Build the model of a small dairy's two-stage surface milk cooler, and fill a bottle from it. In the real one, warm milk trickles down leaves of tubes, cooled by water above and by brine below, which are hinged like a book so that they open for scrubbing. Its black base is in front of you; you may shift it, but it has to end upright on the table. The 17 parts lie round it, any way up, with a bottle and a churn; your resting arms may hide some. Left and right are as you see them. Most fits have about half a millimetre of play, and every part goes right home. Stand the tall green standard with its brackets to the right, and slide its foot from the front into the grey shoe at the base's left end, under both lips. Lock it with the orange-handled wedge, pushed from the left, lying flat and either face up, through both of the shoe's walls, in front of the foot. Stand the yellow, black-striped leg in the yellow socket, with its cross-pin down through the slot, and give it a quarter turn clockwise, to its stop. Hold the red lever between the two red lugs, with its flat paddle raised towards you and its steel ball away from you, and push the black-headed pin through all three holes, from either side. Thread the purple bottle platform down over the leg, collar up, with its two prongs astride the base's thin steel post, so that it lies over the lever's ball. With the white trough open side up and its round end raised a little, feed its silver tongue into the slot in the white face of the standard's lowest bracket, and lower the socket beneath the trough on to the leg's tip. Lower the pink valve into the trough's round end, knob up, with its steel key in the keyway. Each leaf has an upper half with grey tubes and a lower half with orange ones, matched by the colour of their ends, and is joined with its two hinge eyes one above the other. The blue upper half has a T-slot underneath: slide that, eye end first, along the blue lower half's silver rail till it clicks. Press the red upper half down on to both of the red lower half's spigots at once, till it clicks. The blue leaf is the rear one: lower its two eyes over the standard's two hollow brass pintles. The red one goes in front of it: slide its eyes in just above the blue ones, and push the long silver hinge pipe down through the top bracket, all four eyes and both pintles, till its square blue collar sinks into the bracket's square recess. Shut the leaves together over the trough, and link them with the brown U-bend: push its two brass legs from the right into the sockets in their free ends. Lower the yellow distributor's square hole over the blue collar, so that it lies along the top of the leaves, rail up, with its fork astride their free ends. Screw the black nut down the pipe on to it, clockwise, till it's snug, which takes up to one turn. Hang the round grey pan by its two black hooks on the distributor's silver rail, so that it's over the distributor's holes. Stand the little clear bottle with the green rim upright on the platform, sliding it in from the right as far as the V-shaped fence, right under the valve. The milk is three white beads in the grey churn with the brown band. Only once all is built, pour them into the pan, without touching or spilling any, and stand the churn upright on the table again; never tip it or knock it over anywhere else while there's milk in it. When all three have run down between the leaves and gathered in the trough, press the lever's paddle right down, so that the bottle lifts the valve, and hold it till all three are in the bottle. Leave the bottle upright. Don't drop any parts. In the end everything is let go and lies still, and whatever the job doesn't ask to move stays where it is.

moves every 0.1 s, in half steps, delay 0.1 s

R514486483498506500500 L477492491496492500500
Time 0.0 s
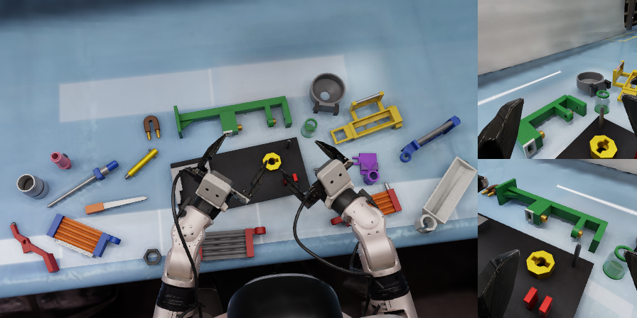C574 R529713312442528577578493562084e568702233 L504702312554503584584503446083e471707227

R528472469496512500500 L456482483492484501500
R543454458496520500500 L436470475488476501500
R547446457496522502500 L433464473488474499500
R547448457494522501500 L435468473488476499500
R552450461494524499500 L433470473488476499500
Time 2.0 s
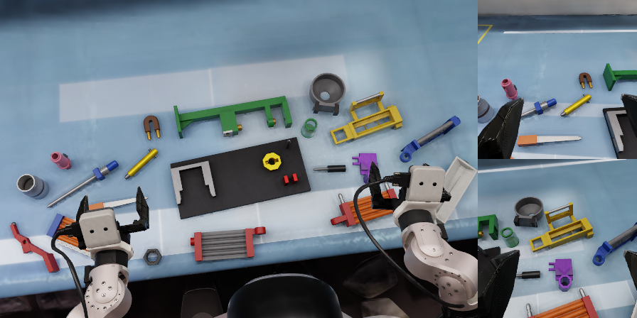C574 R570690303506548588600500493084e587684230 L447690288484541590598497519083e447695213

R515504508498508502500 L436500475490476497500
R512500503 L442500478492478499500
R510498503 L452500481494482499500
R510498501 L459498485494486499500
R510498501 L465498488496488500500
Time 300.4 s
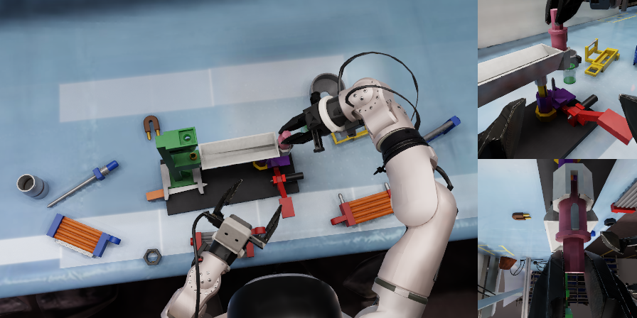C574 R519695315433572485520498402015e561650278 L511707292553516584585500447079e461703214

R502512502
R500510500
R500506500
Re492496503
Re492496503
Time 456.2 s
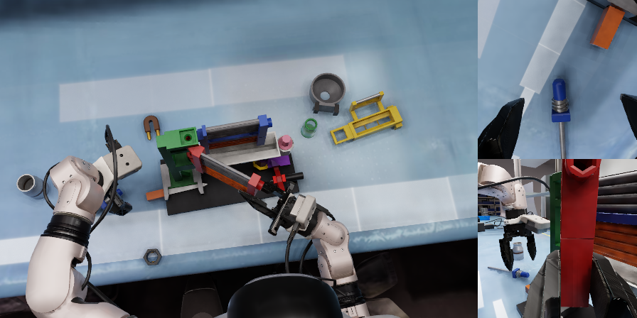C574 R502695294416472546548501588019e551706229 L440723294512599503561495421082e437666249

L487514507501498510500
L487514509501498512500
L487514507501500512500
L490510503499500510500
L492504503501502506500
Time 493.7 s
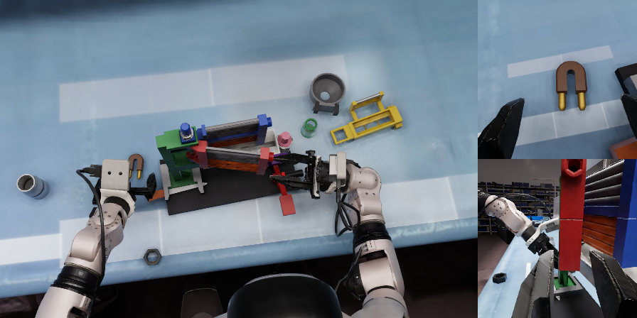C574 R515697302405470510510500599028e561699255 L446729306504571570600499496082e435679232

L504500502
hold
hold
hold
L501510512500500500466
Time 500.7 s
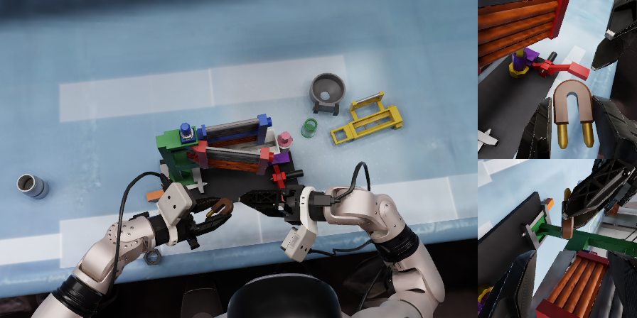C574 R504695286411545509456411507056e574692253 L494702284584542535550467420032e433674229

hold
hold
hold
hold
R487506505498502502473
R473514507498502504473
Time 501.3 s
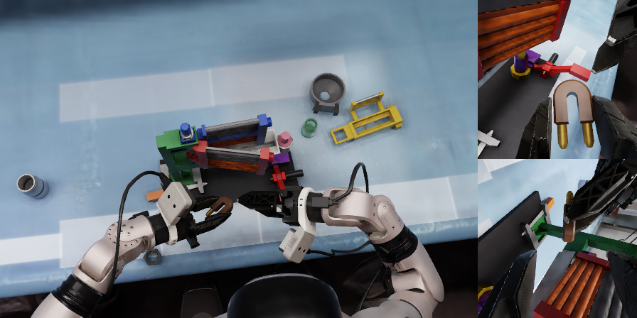C574 R504696286411545510455411505050e573692253 L494702285583542536551468420032e433674229

R477514506498502502485
R481516506
R481514506498502500500
R479512506
R483512506
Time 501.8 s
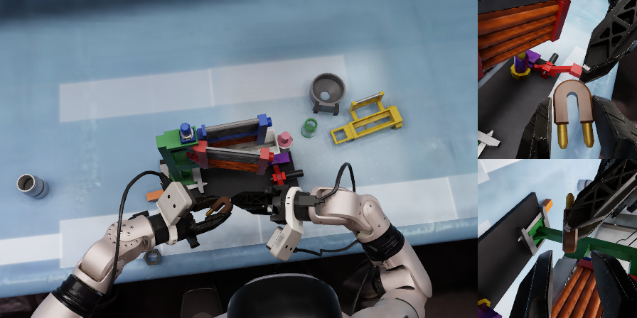C574 R499698287411544510456410507030e569695254 L494702285583542536551468420032e433674229

R483510504
R488508503500500502500
R488506503
R486506502
R486506500
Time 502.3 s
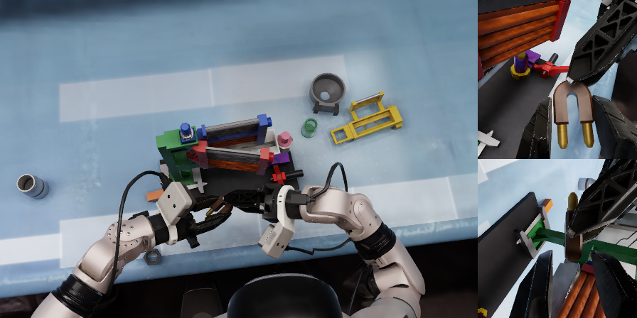C574 R496700288411544510457410508030e567696255 L494702285583542536551468420032e433674229

R492504499
hold
hold
hold
R498498500500500502470
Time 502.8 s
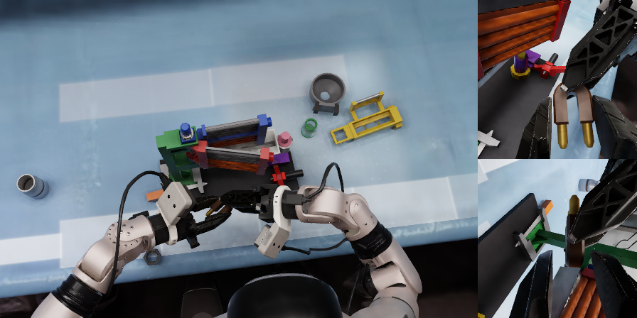C574 R494701288411544510457410508030e566696255 L494702285583542536551468420032e433674229

R498498500500500500470
R498500500500500500485
R498500500500500500489
R498500500500500500489
R500500500500500500489
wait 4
L500500500500500500516
L500500500500500500516
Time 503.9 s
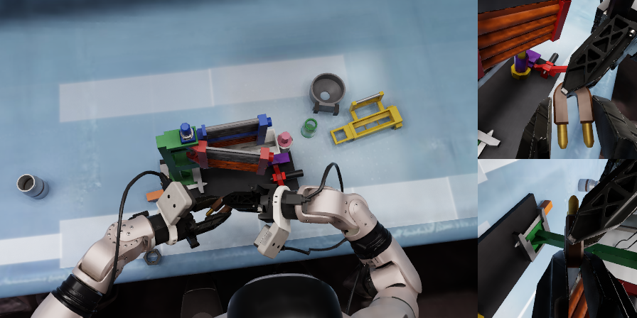C574 R494701288411544510457410508012e566696255 L494702285583542536551468420032e433674229

L500500500500500500513
hold
hold
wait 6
L487494495
L477490489
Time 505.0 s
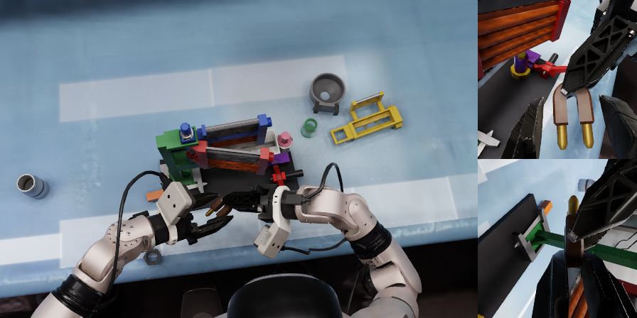C574 R494701288411544510457410508012e566696255 L494702284583542536551467420046e433674229

L473486489
L485486494
L486488496
L487490495
L485492494
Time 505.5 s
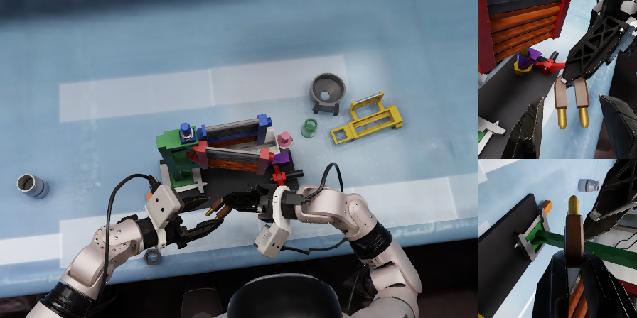C574 R494701288411544510457410508012e566696255 L490699282583542536551467420046e431670226

L484492496
L484492496
L484492496
L488496499
L492498501
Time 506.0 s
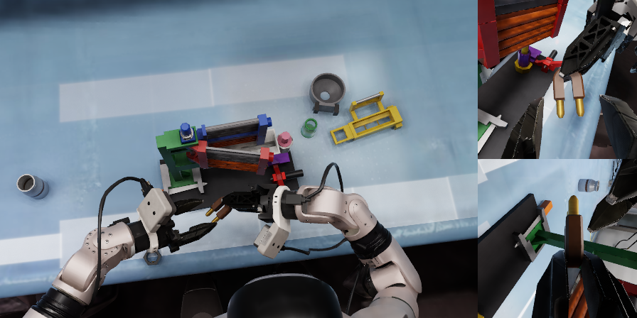C574 R494701288411544510457410508012e566696255 L487698281584542536550467420046e431666224

L494500503
L494502501
L494502501
L494502501
L496502502
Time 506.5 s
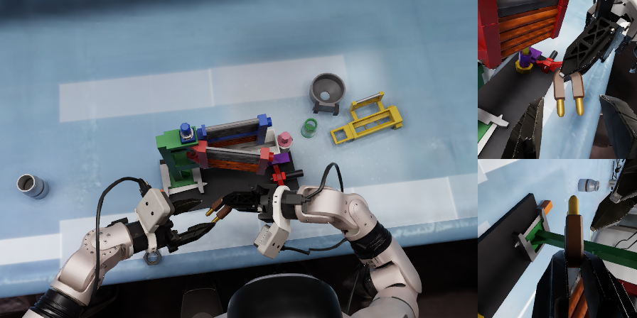C574 R494701288411544510457410508012e566696255 L487697281584541536550468420046e431665223

hold
hold
hold
L503478506499504506500
L507454513501508512500
L512426517500512520500
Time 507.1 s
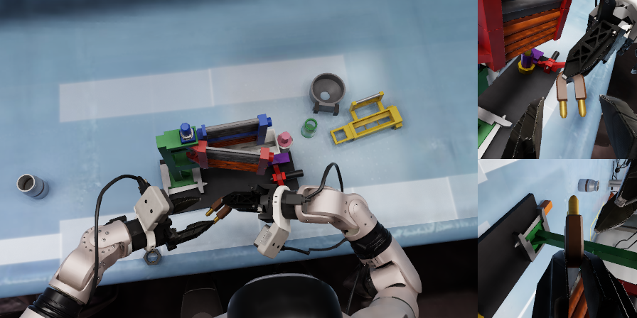C574 R494701288411544510457410508012e566696255 L486695282583543536551470419046e431664225

L516412518497514524500
L516412520493518529508
L512426523486518533508
L509450527484518538511
L500468534485514543507
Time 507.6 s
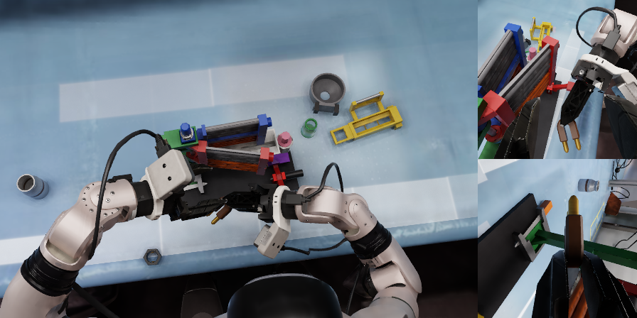C574 R494701288411544510457410508012e566696255 L493671288579557524539485409055e434657242

L500480540489512543509
L499482546491512543506
L503488549495514544509
L501490550497516542506
L503502549499516542508
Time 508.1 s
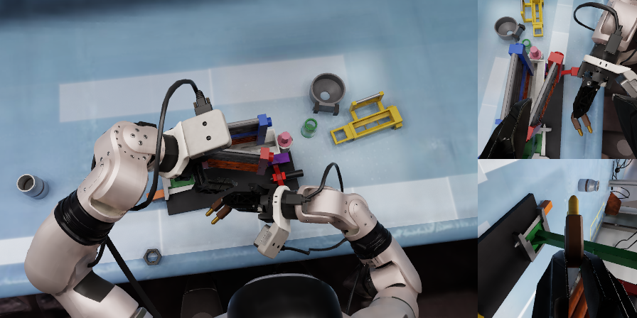C574 R494701288411544510457410508012e566696255 L496663295561578510527491404070e447643259

L503506551503518543506
L505526551503518543509
L505538551505518543506
L501552542506516535500e554494520
L500552536507512529500e539496512
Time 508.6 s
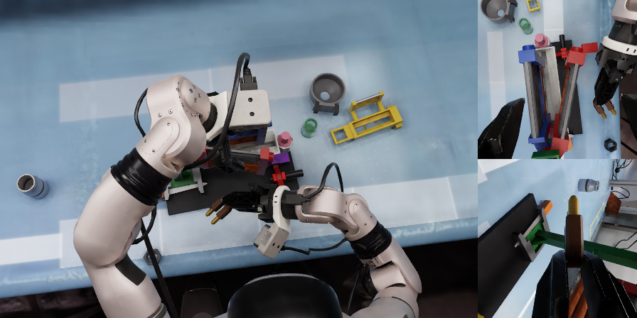C574 R494701288411544510457410508012e566696255 L500668304537593500511496401082e462638267

L501546526506508521500
L502530518504506515500
L499524512505502509500
L497524510505500507500
L499522506504500504500
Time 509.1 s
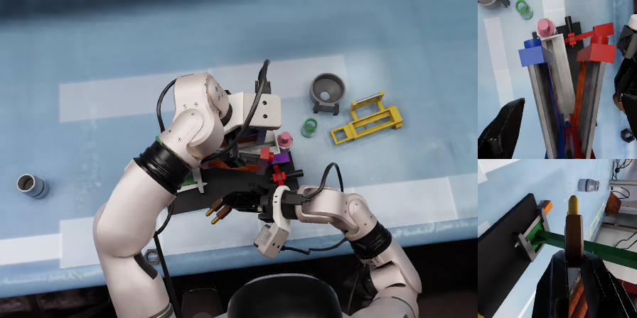C574 R494701288411544510457410508012e566696255 L500678308527596499505498400082e467639269

L499516506
L499508506
L502506504506498505500e504488496
L502508504e504488496
L502510504
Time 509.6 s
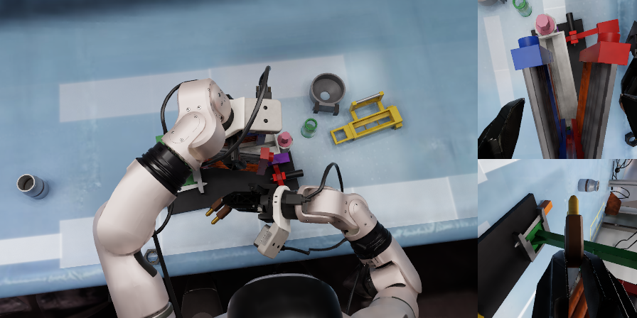C574 R494701288411544510457410508012e566696255 L501682308526596500505498400082e466640269

L501510506
L499504506
hold
L500496504
L500496504
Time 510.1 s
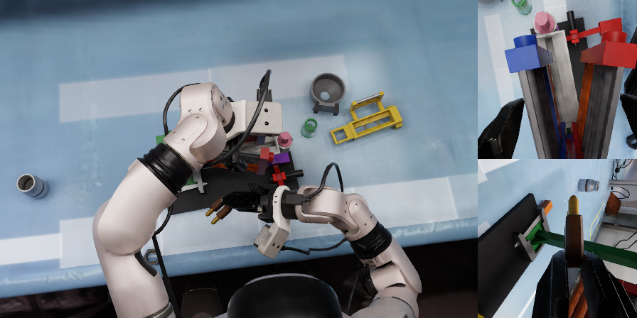C574 R494701288411544510457410508012e566696255 L501684308526597500506499400082e466640269

L500496504
L500496504
L500496502
L500496502
hold
hold
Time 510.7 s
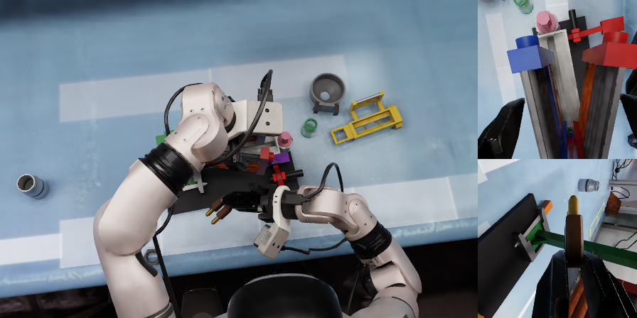C574 R494701288411544510457410508012e566696255 L501684308525597501506500400082e466640269

L502500504500496500489
L501498508500492498489
L499498510500488498482
L497498510500488498487
L499498510500488498482
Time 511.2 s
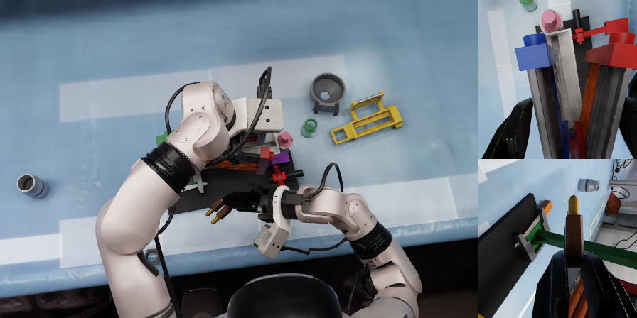C574 R494701288411544510457410508012e566696255 L501684309525597503510500400062e467640270

L501498510500486498488
L499498510500486498482
L499498510500486498488
L499498508500492498482
L502498504500496498487
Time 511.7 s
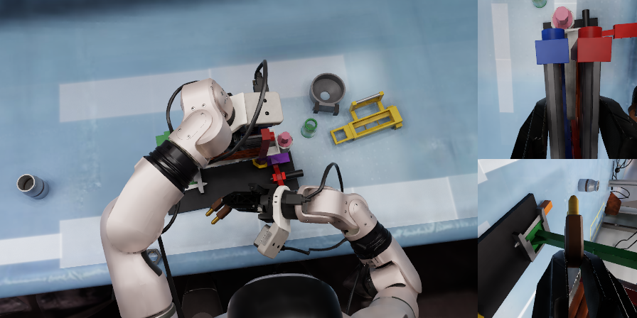C574 R494701288411544510457410508012e566696255 L500684311524597505519500402034e468640270

L502498502500498498493
L502498500500500500493
L502498500500500500493
hold
hold
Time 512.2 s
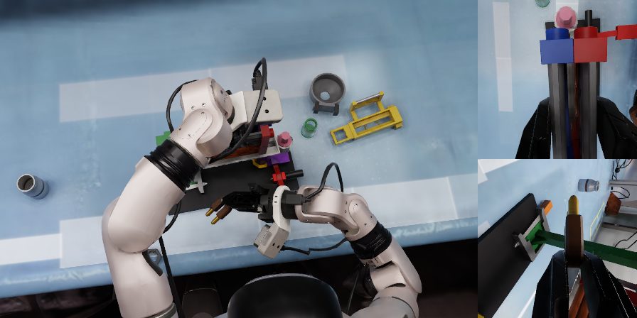C574 R494701288411544510457410508012e566696255 L500684312524597505520500402032e469640270

hold
hold
L502498500500500500516
L502498500500500500516
L500500500500500500510
hold
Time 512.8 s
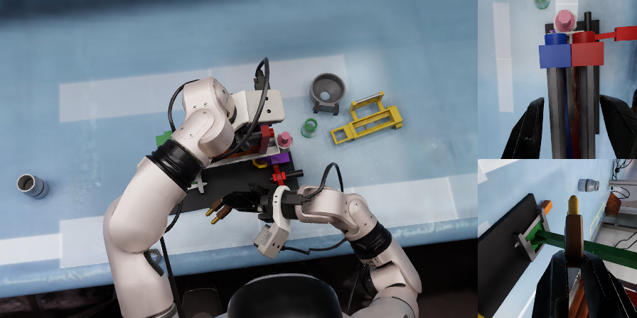C574 R494701288411544510457410508012e566696255 L501683312524597505520501402046e469640270

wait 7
L498484500
L498466502
L498456504
L496456504
L496474504
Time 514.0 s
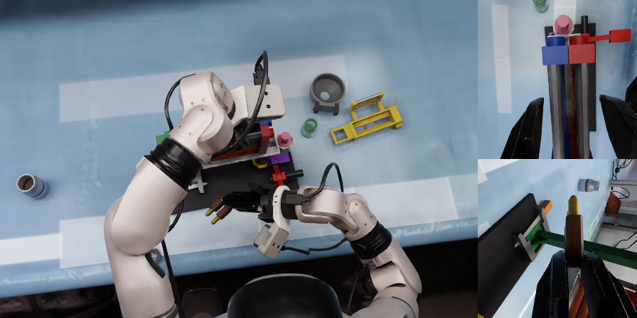C574 R494701288411544510457410508012e566696255 L501678311525597504520499402047e470638269

L496488504
L498496504
L498498504
L498498504
L498498504
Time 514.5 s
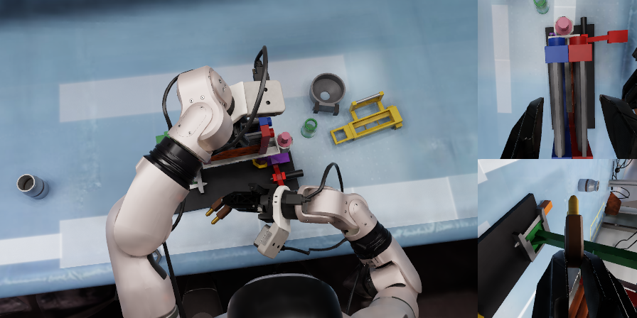C574 R494701288411544510457410508012e566696255 L501676311525597504520499402047e471637269

hold
hold
hold
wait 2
R517488512502504504490
R536478522503508508490
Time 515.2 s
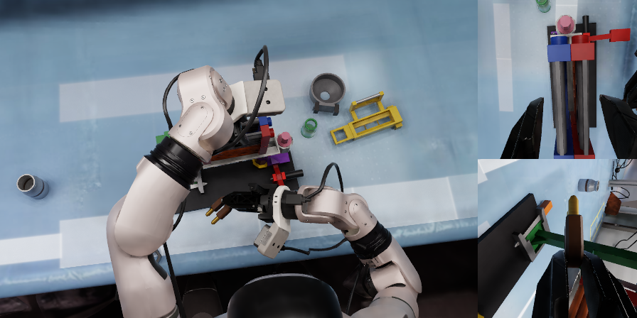C574 R495701288411544511457410508012e566696255 L500676312524597505520500402047e471637269

R555466532505512513490
R561462535504514515490
R555464532504512515490
R555464534504512515490
R558462539504514515490
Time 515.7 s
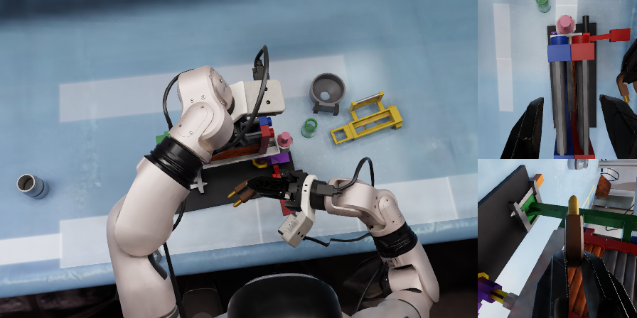C574 R506695295409536520465407508012e573693253 L500676312524597505520500402047e471637269

R566460541506516517490
R545472529505510513490
R547472531504512515490
R552468538504514517490
R565462547506520519490
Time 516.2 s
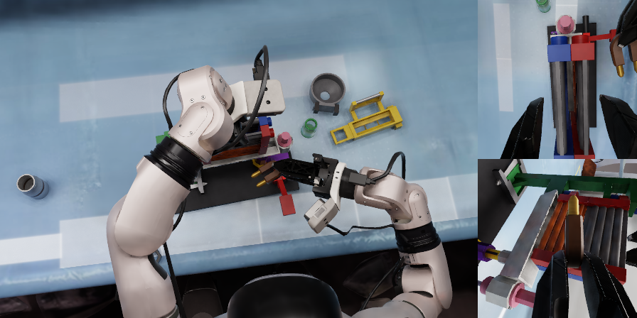C574 R517688302408526529475404507012e577690252 L500676312524597505520500402047e471637269

R545476533505514513490
R538476538508516517490
R537478544508518519490
R539482547508520517490
R530486541508520515490
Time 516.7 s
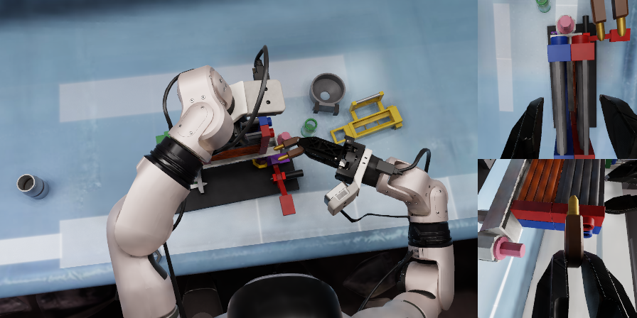C574 R526683311410513542488401505012e577689253 L500676312524597505520500402047e471637269

R520490538508520515490
R514490536508518515490
R515492532507516511490
R512496521503510506490
R501496512502506502490
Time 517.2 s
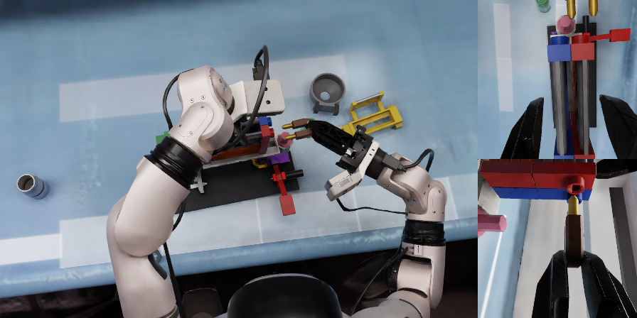C574 R530681318415501552500400501012e574692253 L500676312524597505520500402047e471637269

R491496507502504502490
R485496504
R485498504502504502490
R485498504
R490498503
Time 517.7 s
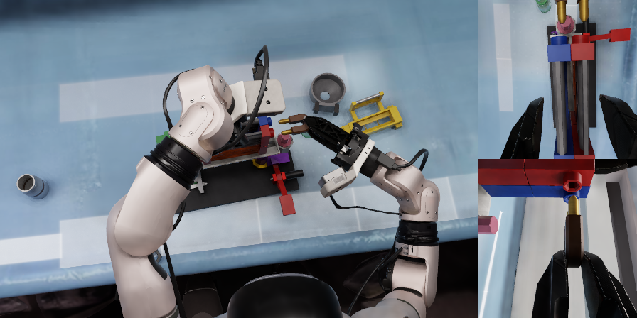C574 R528680319416498555502400500012e572693254 L500676312524597505520500402047e471637269

R494502501
R496504500
R498502500
hold
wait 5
R496500500
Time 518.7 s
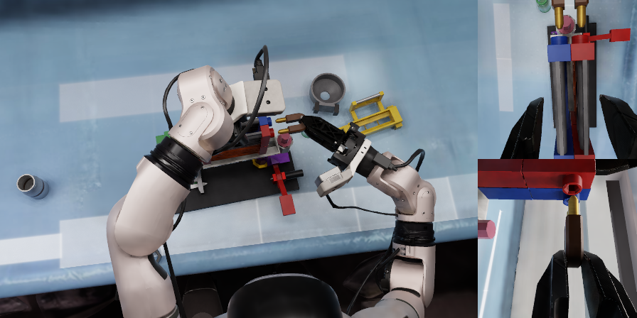C574 R527681319417498555502400500012e572694254 L500676312524597505520500402047e471637269

R494498497500502502490
R490500497
R490502497
R490502499
R488504499
R488504497
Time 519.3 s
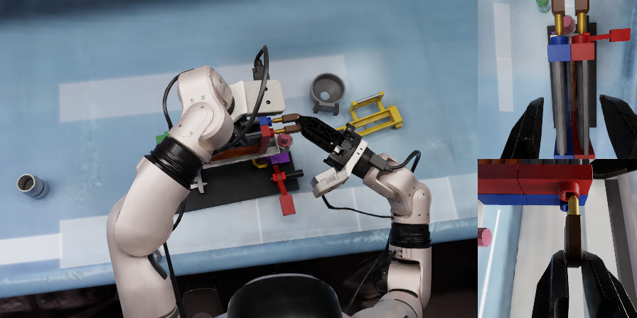C574 R525680319417497556503400500012e571695253 L500676312524597505520500402047e471637269

R488504497498502500490
R490502497
R494502497
hold
hold
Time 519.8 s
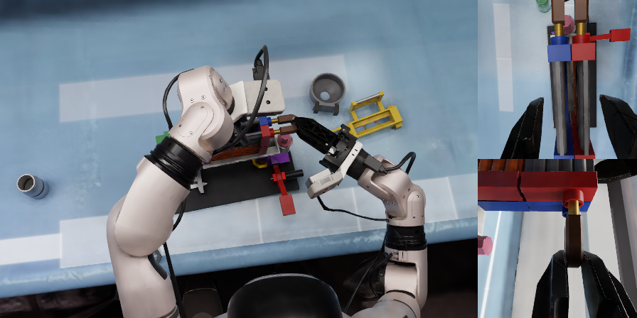C574 R523680319418498557502400500012e570696253 L500676312524597505520500402047e471637269

hold
R494502499
R492500499
R488500499
R488500499
R488500497
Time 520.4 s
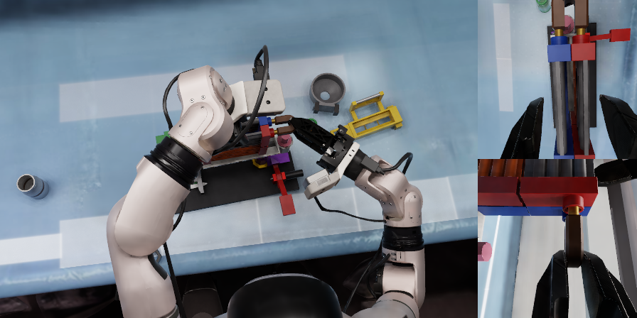C574 R522680318418498557503400500012e569696253 L500676312524597505520500402047e471637269

R488500497
R492500497
R494502499
R496502500
hold
